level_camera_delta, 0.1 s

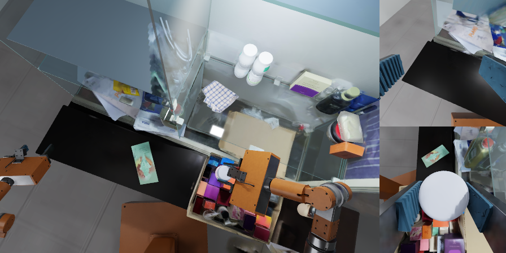R 113 695 35, -54 82 21, 35 -1 94, 45. L -564 793 129, -3 67 74, 100 0 3, 88. Base. Camera 1069, 0 97 26, 100 0 0

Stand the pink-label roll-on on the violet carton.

R501555491499497499455 L500500500500500500500 B500500500
